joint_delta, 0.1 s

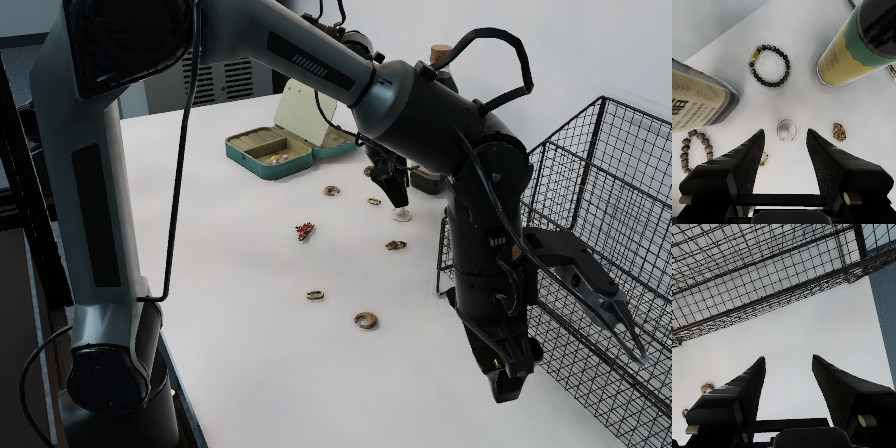R joints -20 95 -59 0 46 -1, 315 -411 89, 17 -6 -98, -34 -94 0, 59. L joints -35 136 -115 -3 51 2, 459 -20 49, 28 -20 -94, -57 -82 0, 50. Camera -8 -715 507, 38 76 -53, 89 -45 0

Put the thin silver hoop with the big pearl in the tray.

R500500500500500500501 L500513515495469502501
